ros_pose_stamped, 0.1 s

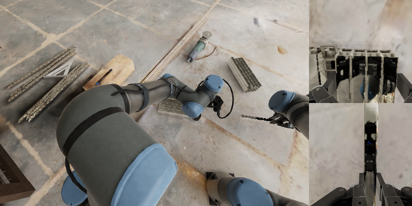R 330 -579 106, 0 -3 -100, -99 13 0, 19. L 394 -195 24, 0 0 -100, -99 14 0, 88. Camera 78 13 754, 45 5 -89, 6 -100 -3
right_pose: {position: {x: 0.3297, y: -0.5789, z: 0.1064}, orientation: {x: 0.659, y: -0.752, z: 0.009, w: 0.011}}
right_gripper: {position: 0.0194}
left_pose: {position: {x: 0.3945, y: -0.1953, z: 0.0235}, orientation: {x: -0.657, y: 0.754, z: -0.001, w: 0.002}}
left_gripper: {position: 0.0876}

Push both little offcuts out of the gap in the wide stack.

right_pose: {position: {x: 0.3298, y: -0.5789, z: 0.1065}, orientation: {x: 0.659, y: -0.752, z: 0.009, w: 0.011}}
right_gripper: {position: 0.0047}
left_pose: {position: {x: 0.3920, y: -0.2183, z: 0.0233}, orientation: {x: -0.658, y: 0.753, z: 0.000, w: 0.002}}
